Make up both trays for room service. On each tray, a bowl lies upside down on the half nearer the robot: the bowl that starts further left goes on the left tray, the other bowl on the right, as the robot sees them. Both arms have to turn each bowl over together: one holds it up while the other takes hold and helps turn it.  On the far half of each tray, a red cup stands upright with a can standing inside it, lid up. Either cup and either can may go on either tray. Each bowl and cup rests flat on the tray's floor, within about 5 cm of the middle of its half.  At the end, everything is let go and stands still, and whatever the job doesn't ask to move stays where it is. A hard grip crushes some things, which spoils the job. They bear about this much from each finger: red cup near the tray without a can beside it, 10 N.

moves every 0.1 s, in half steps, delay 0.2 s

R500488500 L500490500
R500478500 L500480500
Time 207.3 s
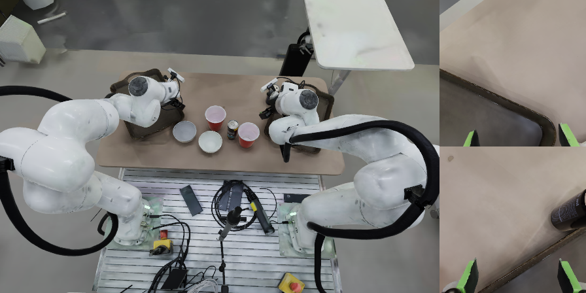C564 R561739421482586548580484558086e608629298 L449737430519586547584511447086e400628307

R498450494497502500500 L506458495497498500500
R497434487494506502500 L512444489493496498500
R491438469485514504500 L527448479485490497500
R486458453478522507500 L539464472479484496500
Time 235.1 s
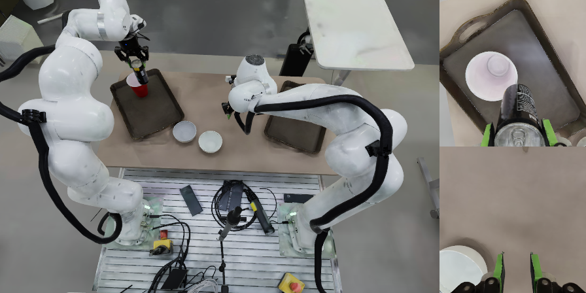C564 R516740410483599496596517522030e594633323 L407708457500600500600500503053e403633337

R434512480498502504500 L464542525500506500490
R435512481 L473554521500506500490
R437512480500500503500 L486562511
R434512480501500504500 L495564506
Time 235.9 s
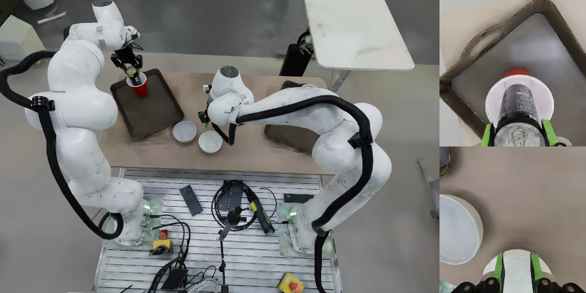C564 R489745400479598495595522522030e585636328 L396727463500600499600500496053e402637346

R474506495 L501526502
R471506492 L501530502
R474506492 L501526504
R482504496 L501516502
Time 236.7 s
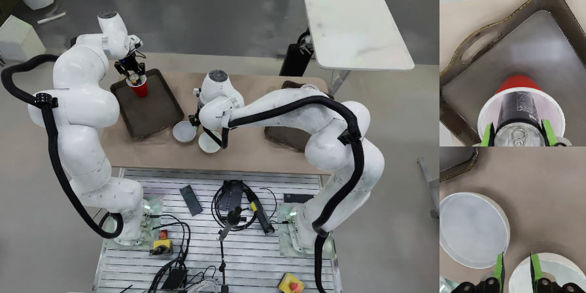C564 R480746397477597495595523522030e581639331 L396737463500600499600500496053e403638349

R485504497500500503500 L501514502
R493504500 L500508503
L500504503
hold
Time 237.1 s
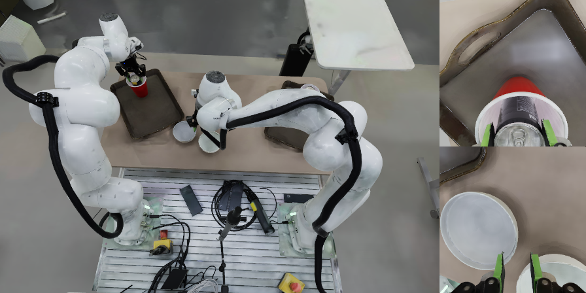C564 R477747396477597495595524522030e580639332 L396740463500600499600500496053e403638349

hold
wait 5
R495508506 L501504502500500500514
R491516514 L501504502500500500509
R486528518 L501504502500500500509
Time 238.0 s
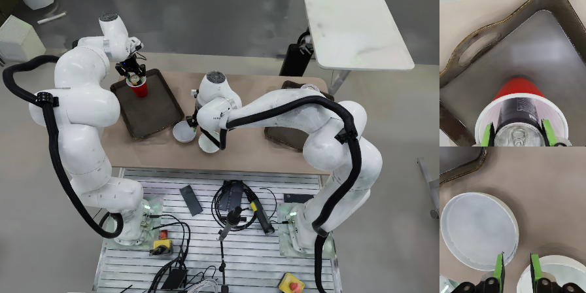C564 R477747396476597494595525522030e580640332 L396740463500600500600500496053e403638350

R485536517 L502500499
R487536510 L499480496
R489534506 L499464496
R495518504502500499470 L502442493505502496500
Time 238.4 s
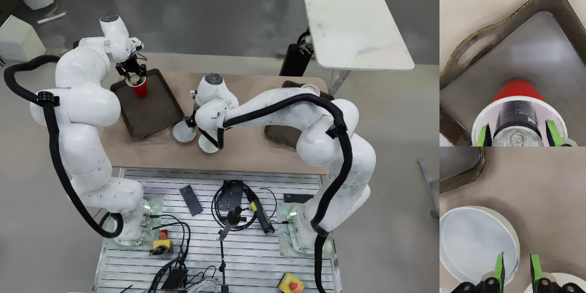C564 R474753399476597494594525522030e577643336 L396740464500600500600500496062e403638349

R498506501502502499470 L507434490507506492500
R500498500500502497473 L507446487507506492500
R501498502500500497482 L513454480512508486500
R501500502502500499492 L523454477520514477500
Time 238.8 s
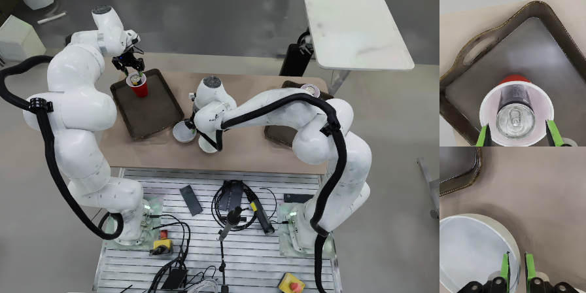C564 R473757400476597494594525521014e575645338 L397728463504600504600497493062e402635343

R501494502 L524456469524516472494
R500490500 L520466467523514475494
R502462499 L526480475523514475495
R503440500 L526480475523516475500
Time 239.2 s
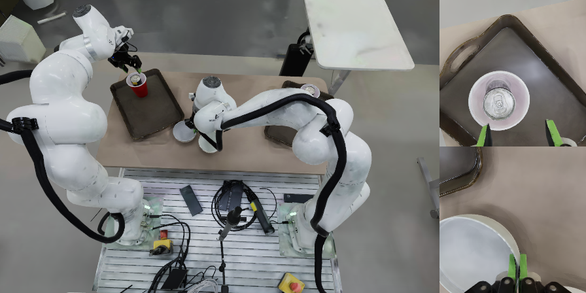C564 R473757400476597495595524522004e575644337 L401718458521596517597482482058e400631331

R506424501498502507496 L521478474520514477500
R508428504497502512496 L516482478518510481500
R512436506497502515496 L517484482515510483500
R512434506497504520496 L519482483517512482500
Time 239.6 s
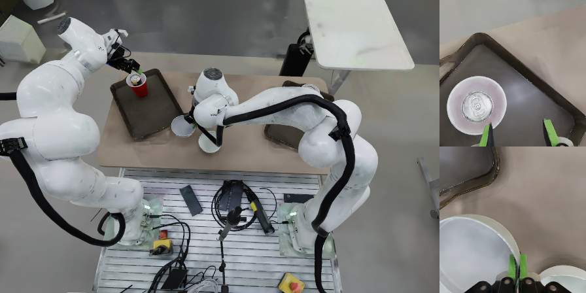C564 R473744400473596495594528520004e579641334 L405714453539588528590470469056e398629320

R515432506497504525496 L520480480517512479500
R518446507498504524496 L517484479514510482500
R516448508496504528496 L519482478518512481500
R513442510497506535496 L525474476522516476500
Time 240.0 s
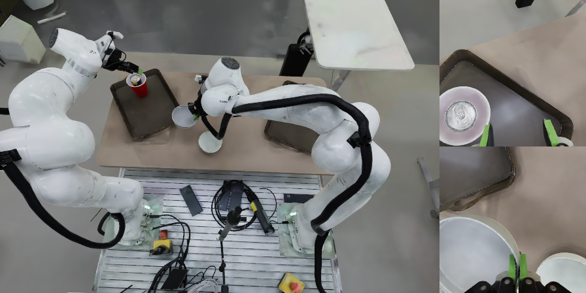C564 R476730403458591495589542517004e586636328 L409710450552578535583463458056e397628314

R522432516498506540497 L524474469524516472500
R522434513496506538496 L523474470522516473500
R516436511496506538497 L527472472523516475500
R517436512496506538496 L527472472523516475500
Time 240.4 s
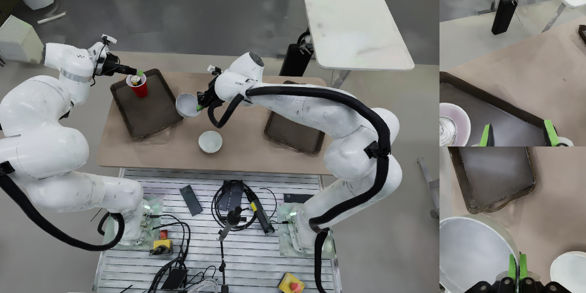C564 R480717406437577496576563511004e592633321 L413705445569561539570458443056e395629309

R521434511496506538497 L524472472524516472500
R521432511498506537496 L523474470524516472500
R521432514498506537497 L522474473523516475500
R520432513496506538496 L525474473523516475500
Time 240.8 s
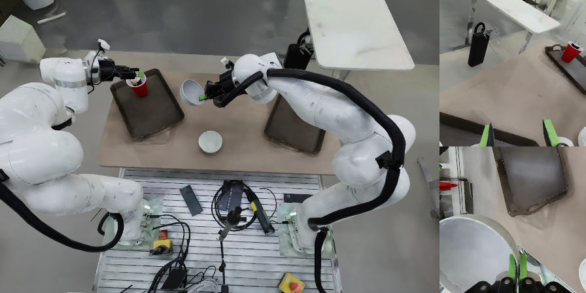C564 R483705409420559497559580506004e596631316 L418699440582542540556457430056e392629306

R518434514496506538496 L525472473522516473500
R520436513498506537496 L522476473522516473500
R514448509499504528497 L522474473523516475500
R512460506500504523496 L522472473523516475500
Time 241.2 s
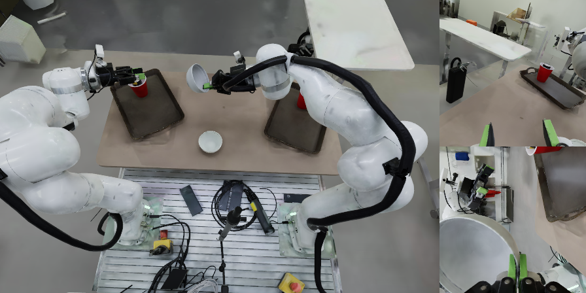C564 R487691413406535501535593501004e599630312 L422693434592519535539461417056e390629307

R504480502500502513496 L522474473522516473500
R502492499 L519474473522516473500
R500496497 L519474473523516475500
R500494497 L522472473523516475500
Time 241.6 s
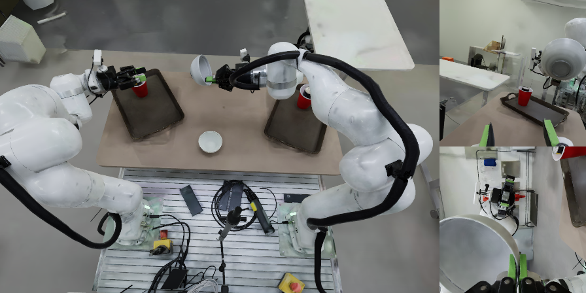C564 R490683415402519504519598499004e601629311 L427687428597495525523471407056e390629313

R500496497 L528472474523516475500
L535476473522516473500
L546476475520514477500
L556478478517512479500
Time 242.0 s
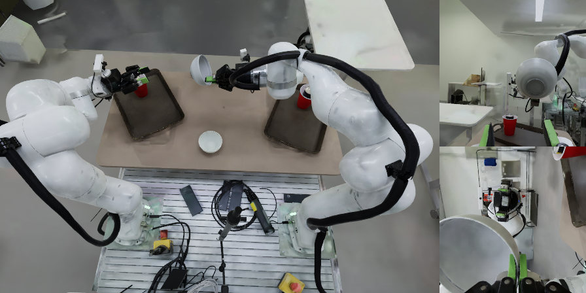C564 R490682415402519504519598499004e601629311 L433681421595471509505488401056e392630324

L562484483512510486500
L564492489508506491500
L565496493
L568496496
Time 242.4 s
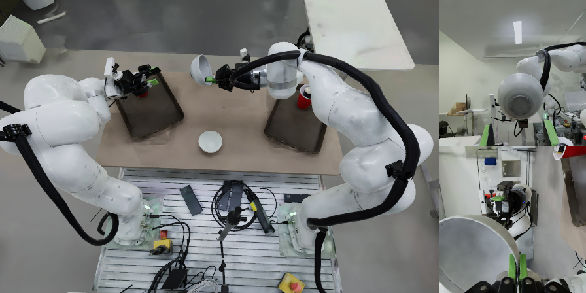C564 R490682415402519504519598499004e601629311 L443677417591459498497498400056e395631330

L566498495
L559498495
L539500498
L530498497
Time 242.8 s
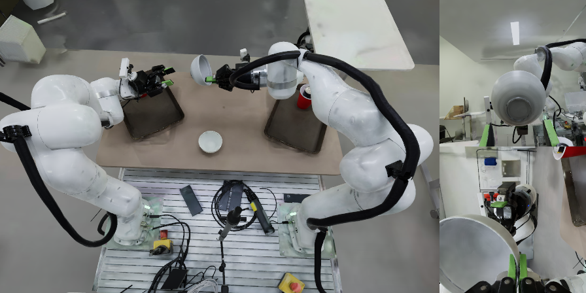C564 R490682415402519504519598499004e601629311 L459677416591458496496500400056e397630328

L528498497
L532498496
L526500498
L519500498
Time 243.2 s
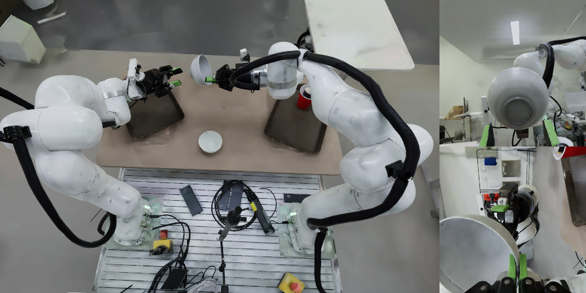C564 R490682415402519504519598499004e601629311 L465677416591458496496500400056e398630328

L513498497
L513498497
L513498497
L516498498
